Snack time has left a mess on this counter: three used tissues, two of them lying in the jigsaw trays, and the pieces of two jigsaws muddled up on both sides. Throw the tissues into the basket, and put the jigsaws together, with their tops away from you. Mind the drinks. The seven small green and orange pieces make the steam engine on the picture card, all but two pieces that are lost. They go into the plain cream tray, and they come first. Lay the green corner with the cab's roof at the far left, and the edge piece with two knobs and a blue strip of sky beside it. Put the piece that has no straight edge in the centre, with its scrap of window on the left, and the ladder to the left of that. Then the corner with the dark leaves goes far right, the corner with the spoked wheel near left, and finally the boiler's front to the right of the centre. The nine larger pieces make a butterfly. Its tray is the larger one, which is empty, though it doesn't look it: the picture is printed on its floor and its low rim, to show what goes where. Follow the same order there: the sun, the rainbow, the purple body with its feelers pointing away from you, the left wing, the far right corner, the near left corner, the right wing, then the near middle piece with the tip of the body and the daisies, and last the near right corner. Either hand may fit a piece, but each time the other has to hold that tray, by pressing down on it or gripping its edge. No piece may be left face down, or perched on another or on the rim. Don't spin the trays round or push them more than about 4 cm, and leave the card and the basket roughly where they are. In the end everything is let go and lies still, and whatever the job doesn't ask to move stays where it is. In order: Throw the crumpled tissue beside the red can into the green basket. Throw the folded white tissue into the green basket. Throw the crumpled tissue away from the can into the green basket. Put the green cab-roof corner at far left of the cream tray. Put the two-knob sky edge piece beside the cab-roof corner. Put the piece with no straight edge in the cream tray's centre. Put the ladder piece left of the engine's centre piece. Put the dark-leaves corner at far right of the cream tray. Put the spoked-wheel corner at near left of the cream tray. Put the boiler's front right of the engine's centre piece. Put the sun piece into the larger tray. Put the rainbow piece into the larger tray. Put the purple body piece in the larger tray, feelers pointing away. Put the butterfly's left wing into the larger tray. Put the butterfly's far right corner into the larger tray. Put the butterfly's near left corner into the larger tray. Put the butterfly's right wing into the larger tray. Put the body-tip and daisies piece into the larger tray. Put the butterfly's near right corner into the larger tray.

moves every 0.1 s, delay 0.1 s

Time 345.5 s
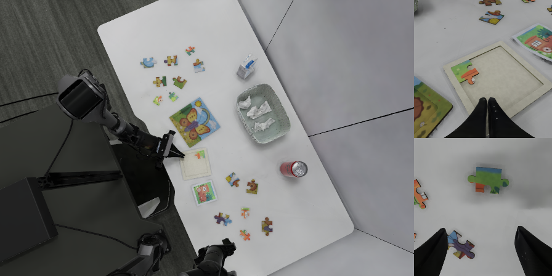C583 R512747177508600504407509464065 L479755261577556469463499407000

R512521480495504509500 L501499504
R513517488497503500500 L501499503
R513508492498502495500 L501499503
R515502493499502493500 L501499503
R515499493499502492500 L501499503
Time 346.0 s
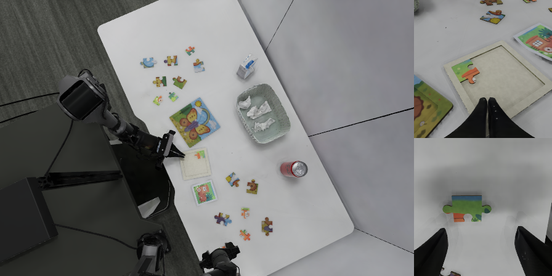C583 R511754174494600501406494466065 L479755261577555469464499407000

R515499494498502492500 L500500503
R515499495498502492500 L500500502
R515498495499502492500
R512498496499501494500
R508498497499501496500
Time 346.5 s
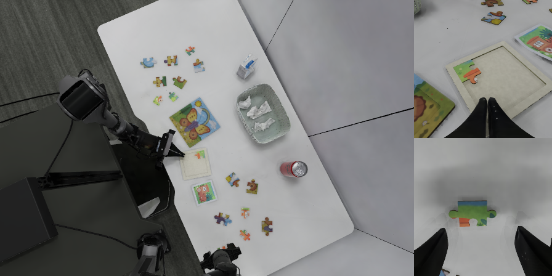C583 R513754173497600500406498467065 L479755262578555469464499407000

R505499498499500497500
R503499498
R502499499
hold
hold
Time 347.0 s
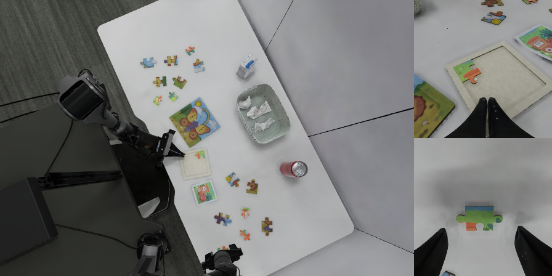C583 R514754172500600500406500467065 L478755262578555469464499407000

hold
R502502497 L497506502501500502500
R504504494500501500500 L493512504502500504500
R504507494 L491514505503500505500
R504509497 L491513505503500506500
R503512499 L492511504503500506500
R502513500 L492511503503500506500
